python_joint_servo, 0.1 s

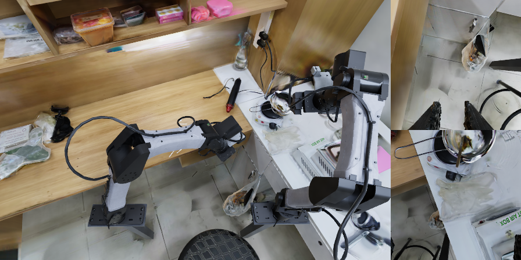R joints -14 78 100 -85 -5 -13, 276 -361 308, 45 -1 -89, -1 -100 1, 94. L joints -62 114 88 -38 0 -5, 225 -115 88, 20 -38 -90, -85 -53 3, 21. Camera -162 17 857, 54 -1 -84, -1 -100 0
right.servo_j([-0.246, 1.361, 1.740, -1.485, -0.093, -0.227])
right.gripper.move(0.094)
left.servo_j([-1.085, 1.994, 1.539, -0.660, -0.007, -0.092])
left.gripper.move(0.021)

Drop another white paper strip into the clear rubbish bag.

left.servo_j([-0.927, 1.853, 1.327, -0.771, 0.022, -0.113])
left.gripper.move(0.022)
